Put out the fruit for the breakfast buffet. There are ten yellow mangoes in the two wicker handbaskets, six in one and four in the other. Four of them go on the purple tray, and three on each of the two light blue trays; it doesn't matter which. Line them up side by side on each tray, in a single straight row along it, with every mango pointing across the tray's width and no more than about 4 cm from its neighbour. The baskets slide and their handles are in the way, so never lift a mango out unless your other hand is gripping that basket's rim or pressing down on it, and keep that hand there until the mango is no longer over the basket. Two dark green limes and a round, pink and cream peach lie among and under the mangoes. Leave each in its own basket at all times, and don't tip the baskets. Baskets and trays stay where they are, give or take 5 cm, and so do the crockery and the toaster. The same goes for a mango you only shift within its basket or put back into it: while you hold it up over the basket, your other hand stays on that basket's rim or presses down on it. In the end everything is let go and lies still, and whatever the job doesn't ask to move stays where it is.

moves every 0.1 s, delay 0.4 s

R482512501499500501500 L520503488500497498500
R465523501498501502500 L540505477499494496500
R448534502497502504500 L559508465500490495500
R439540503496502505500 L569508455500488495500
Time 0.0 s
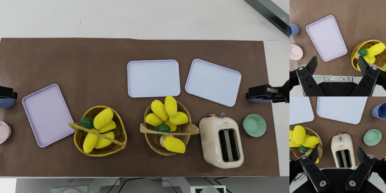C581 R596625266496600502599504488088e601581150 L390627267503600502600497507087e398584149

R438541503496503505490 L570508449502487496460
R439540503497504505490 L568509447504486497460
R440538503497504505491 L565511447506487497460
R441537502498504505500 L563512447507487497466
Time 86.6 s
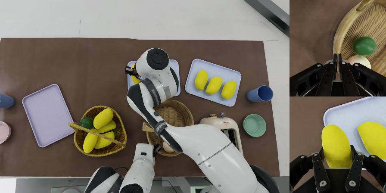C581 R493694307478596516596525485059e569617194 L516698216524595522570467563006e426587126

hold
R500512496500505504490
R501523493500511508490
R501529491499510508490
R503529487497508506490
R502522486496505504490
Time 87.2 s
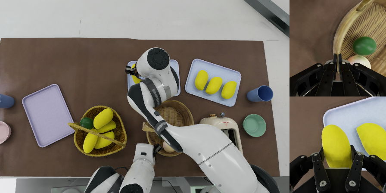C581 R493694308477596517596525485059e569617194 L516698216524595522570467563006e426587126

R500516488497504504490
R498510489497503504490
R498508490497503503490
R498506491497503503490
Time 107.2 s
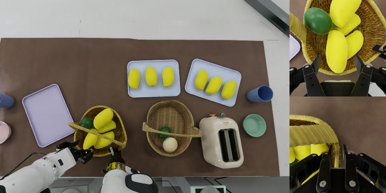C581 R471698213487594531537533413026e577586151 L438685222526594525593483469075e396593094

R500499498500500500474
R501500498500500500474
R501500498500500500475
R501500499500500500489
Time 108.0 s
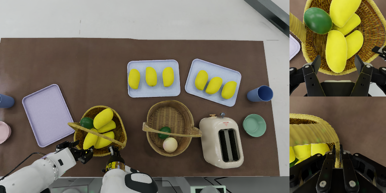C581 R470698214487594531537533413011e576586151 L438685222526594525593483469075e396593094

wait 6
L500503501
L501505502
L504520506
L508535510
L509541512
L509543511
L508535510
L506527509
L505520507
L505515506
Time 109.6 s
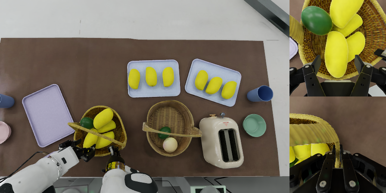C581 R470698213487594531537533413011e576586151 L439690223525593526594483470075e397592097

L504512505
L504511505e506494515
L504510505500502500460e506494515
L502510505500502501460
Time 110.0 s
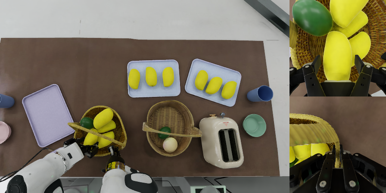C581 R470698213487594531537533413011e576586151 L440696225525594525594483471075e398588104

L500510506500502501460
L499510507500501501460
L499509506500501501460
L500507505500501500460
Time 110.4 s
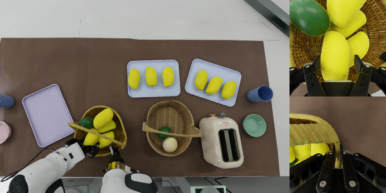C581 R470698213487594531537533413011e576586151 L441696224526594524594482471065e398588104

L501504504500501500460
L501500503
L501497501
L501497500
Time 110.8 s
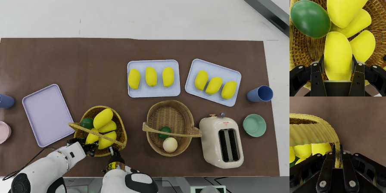C581 R470698213487594531537534413011e576586151 L441698225525594524594483470055e399587106

L500497499
L500487498
L499477498
L497465497500501500490
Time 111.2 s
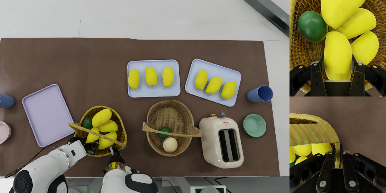C581 R470698213487594531537534413011e577586151 L441699226525594524594483469055e399586109

L492456494500502501490
L477451487500508504490
L462450480501514506490
L442457476502521507490
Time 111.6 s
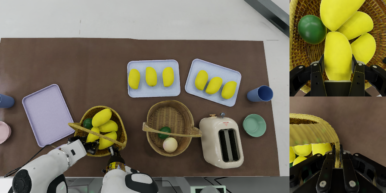C581 R470698213487594531537534413011e577586151 L442697227526594524593482469055e399587108

L429464474502525508490
L422479482505526509490
L420490491507525510490
L424503504508524509490
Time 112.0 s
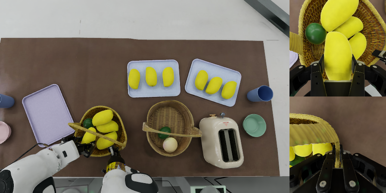C581 R470698213487594531537534413011e577586151 L439685226527594520590482460055e399589102

L428513512509524509490
L434525520510524509490
L438535528511525509490
L447551529509523509490
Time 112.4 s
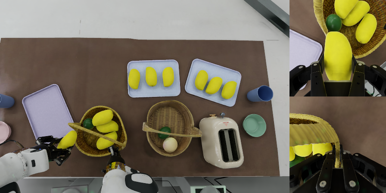C581 R470698213487594531537534413011e577586151 L417678225526595518577491437055e395593095

L455561527508522509490
L473555518504516508490
L487543509501510506490
L498527503500506504490
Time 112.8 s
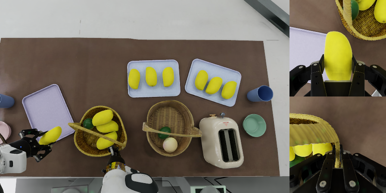C581 R470698213487594531537534413011e577586151 L397682231526593525559505419054e392590100

L502515500500504502490
L502507498
L502503497
L502502497
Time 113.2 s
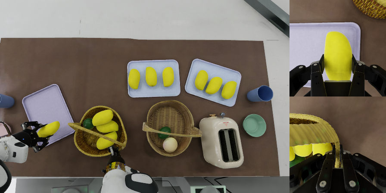C581 R470698213487594531537534413011e577586151 L387697238524594526546513412054e388585114

L503502497
L503502497
L503502497
L503501497
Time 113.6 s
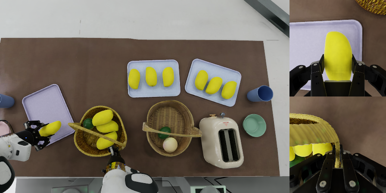C581 R470698213487594531537534413011e577586151 L387700238523594525544513411054e388585117

L502501497
L501501497
L500500497
L500499498
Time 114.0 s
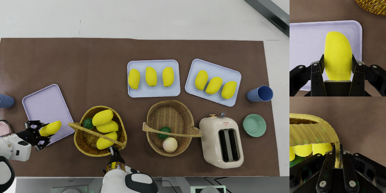C581 R470698213487594531537534413011e577586151 L387700238524594525544513411054e387585117

L501497498
L501497499
L501497499
L501497499
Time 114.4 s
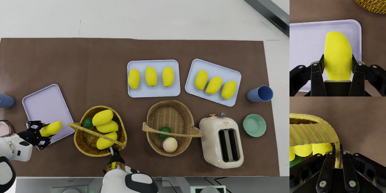C581 R470698213487594531537534413011e577586151 L387701238523594525543513411054e387585118

L501497499
L501498499
L501499498
hold
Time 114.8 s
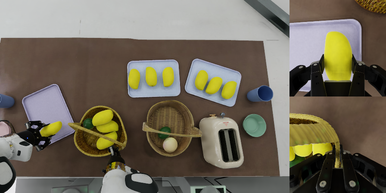C581 R470698213487594531537534413011e577586151 L387701238523594525543513411054e387585117

hold
hold
hold
hold
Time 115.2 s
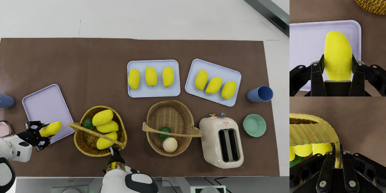C581 R470698213487594531537534413011e577586151 L387700237523594526543514411054e387585116

L499508500501498499490
L498516500501497498490
L497521501502497497490
L498523502502497496490
L499520504502498496490
L499517506501498497490
L498514507
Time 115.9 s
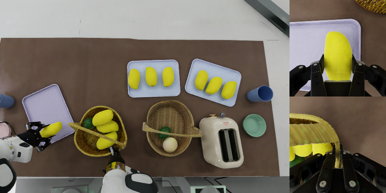C581 R470698213487594531537534413011e577586151 L387702236523594527545514412054e386585116

L498512508
L497511508500500500514
L497511508500500500514
L496510508500500500514
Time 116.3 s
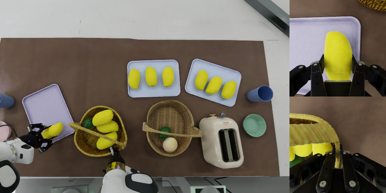C581 R470698213487594531537533413011e577586151 L387705235525592529548514413054e384586116

L496510508500500500508
L496510508
L497510506
L497508505
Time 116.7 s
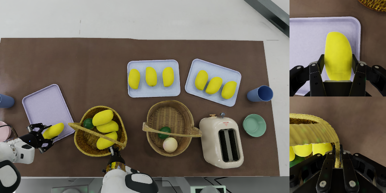C581 R470698213487594531537533413011e577586151 L388706235526592529548514413059e384586117

L497505505
L498501504
L499499503
L500498501
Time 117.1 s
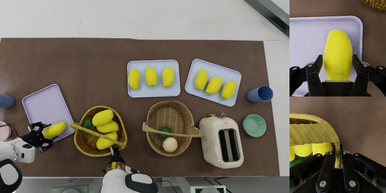C581 R470698213487594531537533413011e577586151 L387707236526592530548515413068e384585119

L504498493496500497500
L508498485491500494500
L509497483489500493500
L507496483489499494500
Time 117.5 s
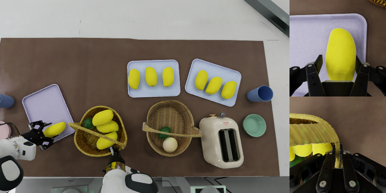C581 R470698213487594531537533413011e577586151 L386709238525592529548514413068e385584123

L501485487492498496500
L497476489495498498500
L495463493496498500500
L496452495496499502500
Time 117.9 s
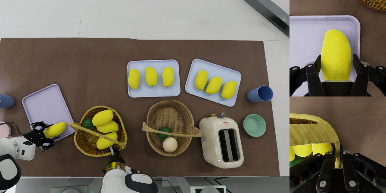C581 R470698213487594531537533413011e577586151 L389709235530593522547506412068e385584123

L504443506493499504510
L510438516490500506510
L518442528486500508509
L521450536483499510500
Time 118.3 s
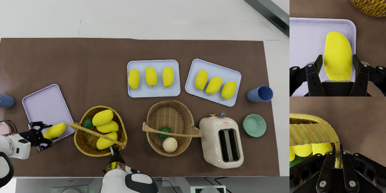C581 R470698213487594531537533413011e577586151 L389704235533593517547499412068e385584122

L525463544481498512500
L527475550479496514500
L532484552478495515500
L535488551479493516500
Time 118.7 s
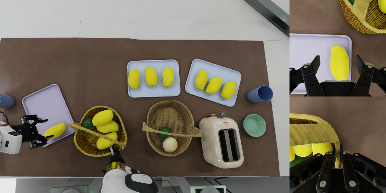C581 R470698213487594531537533413011e577586151 L395685241534594510546493412077e388584123

L541490543480495516500
L545490535481496516500
L548492519484500516500
L549494508488504516500
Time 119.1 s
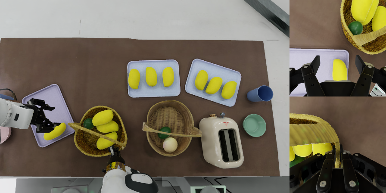C581 R470698213487594531537533413011e577586151 L409675255528596495549481415077e393583141

L547500493493508517500
L545504482498511517500
L538514473501512517500
L532522467503512517500
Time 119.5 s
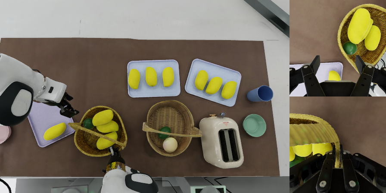C581 R470698213487594531537533413011e577586151 L427673264520596479551472419077e402586161

L514523474504508514500
L498522482504504511500
L484515490504500508500
L476509496503498507500
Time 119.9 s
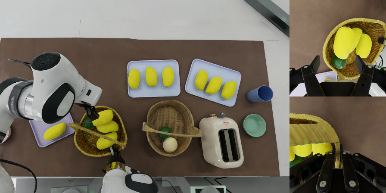C581 R470698213487594531537533413011e577586151 L448676261507596472542472414077e409589167

L476503498503498506500
L477499498503498506500
L477497499504498506500
L477497499504498506500
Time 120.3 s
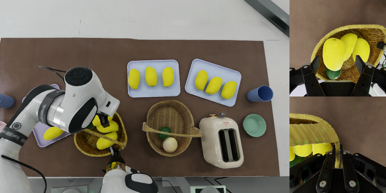C581 R470698213487594531537533413011e577586151 L458684254498596473535476410077e412590166

L477497499504498506500
L477497498503498506500
L481496497503498505500
L487495496502498503500
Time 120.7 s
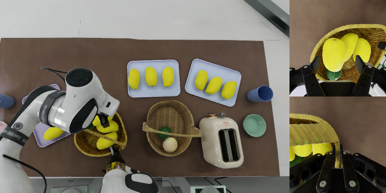C581 R470698213487594531537533413011e577586151 L458685254498596473535476410077e412589166

L494495496
L499497497
hold
L501501500
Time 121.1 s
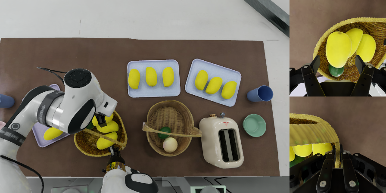C581 R470698213487594531537533413011e577586151 L453686254494596474537478410077e412589165

L501502502
L500502502
L501501503
L501501502
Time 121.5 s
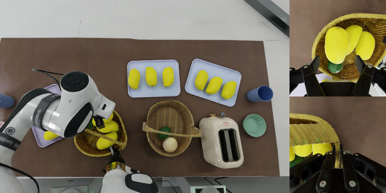C581 R470698213487594531537533413011e577586151 L452684253493597476538480410077e410588163

L501501502
L501501502
L501501502
L501501502
L501501502
L501501502
L501501502
L501501502
L501500502
L501500502
L501499502
L501499502
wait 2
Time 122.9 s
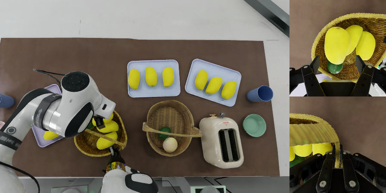C581 R470698213487594531537533413011e577586151 L452684253493597476538480410077e410588163

hold
hold
hold
L499504498
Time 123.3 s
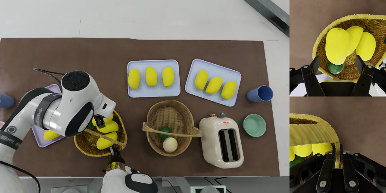C581 R470698213487594531537533413011e577586151 L452684254493597476538480410077e411588163

L499508497
L498521494
L497533491
L497536489
L497533488
L497523489
L497517492
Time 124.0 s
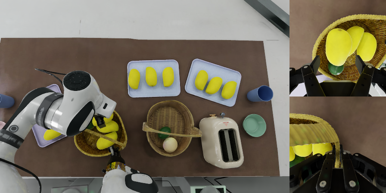C581 R470698213487594531537533413011e577586151 L452687254493597476538480410077e411589164

R501502500 L497514494
R501502500 L498511495
R501502499 L498508496
R501502499 L498507497
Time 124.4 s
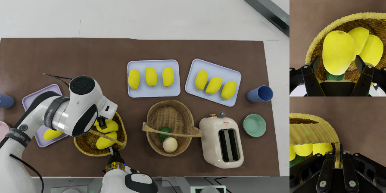C581 R470698213487594531537534413011e577586151 L452694252492596475538479410077e412589165

R501502499 L498505497501500499460
R501502499 L498505497501500499460
R501502499 L498505497501500499460
R501502499 L498505497501500499460
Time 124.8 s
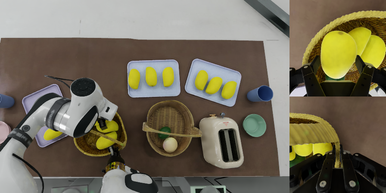C581 R470698213487594531537534413011e577586151 L451697251492596475538479410077e412589165

R501502499 L498505496501500499460
R501502499 L499504497501500499460
R501502499 L499503497501500499460
R501502500 L499500497
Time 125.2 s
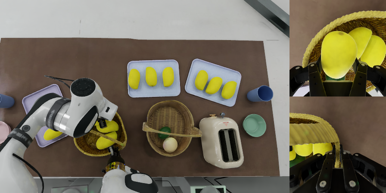C581 R470698213487594531537534413011e577586151 L451697251492596475538480410062e412589165

R501501500 L500497498
R501501500 L500496498
L500496498
L500484498
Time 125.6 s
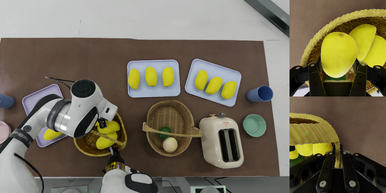C581 R470698213487594531537534413011e577586151 L451699251492597475538480410062e411589165

L500472499
L495457503500499500490
L490446507500498501490
L476446521500496503490
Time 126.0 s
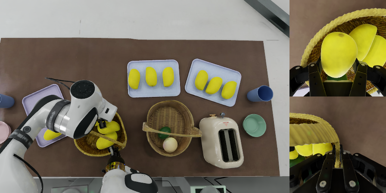C581 R470698213487594531537533413011e576586151 L451699251493597476538480410062e411589164

L462451534500494504490
L446463540500492506490
L436474541499491507490
L429485532498491507490
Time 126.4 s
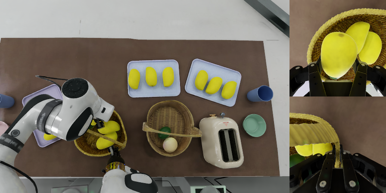C581 R470698213487594531537533413011e576586151 L449689252494597478539482410062e409587161

L426493523497491507490
L425500509496492508490
L425502499495492509490
L427507486494495509490
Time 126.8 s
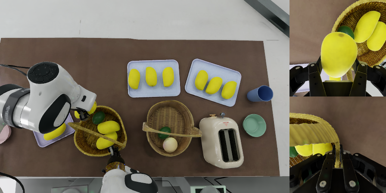C581 R470698213487594531537533413011e576586151 L434677261494598480547485413062e406587161

L428511476494497509490
L431517466494500508490
L434519459494501507490
L440528459496502505490
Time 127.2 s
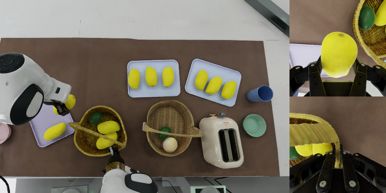C581 R470698213487594531537533413011e576586151 L411676265491597478556487418062e402587162

L445535460497503505490
L462532470498503504490
L477525480498502503490
L489514490499502502490
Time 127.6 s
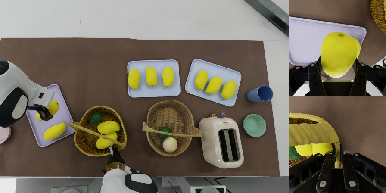C581 R470698213487594531537533413011e576586151 L390683257485595472559486420062e399586160

L494506496499502503490
L494500499500502503490
L494497500500501503490
L495496500
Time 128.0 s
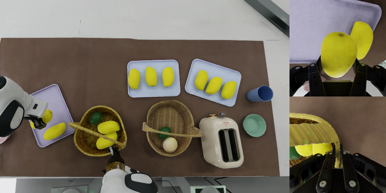C581 R470698213487594531537533413011e576586151 L379693248483594471558485420062e397585157

L495496500
L495496500
L495496500
L496496499
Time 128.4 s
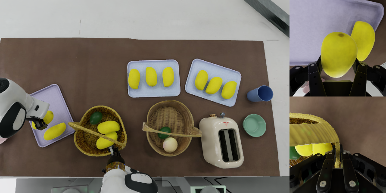C581 R470698213487594531537533413011e576586151 L378695248483594471557485419062e397585157

L498496499
L499497499
L500497499
L501498499
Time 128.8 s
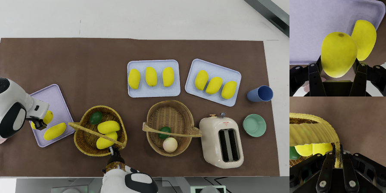C581 R470698213487594531537533413011e576586151 L378695248482594471557486419062e397585157

hold
hold
hold
hold
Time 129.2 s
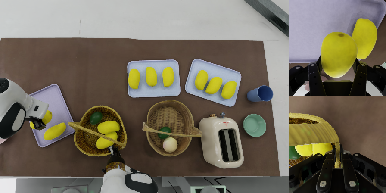C581 R470698213487594531537533413011e576586151 L377694248481594471557487419062e397585156

hold
hold
hold
L500504501499501500490
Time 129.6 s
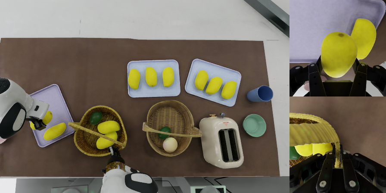C581 R470698213487594531537533413011e576586151 L377694248481594471557487419062e397585157

L500508502
L502522502498502503490
L504536503496503504490
L505540504496503505490
L505541507497502504490
L503533508498502503490
L502526507
L501518507
L501514506
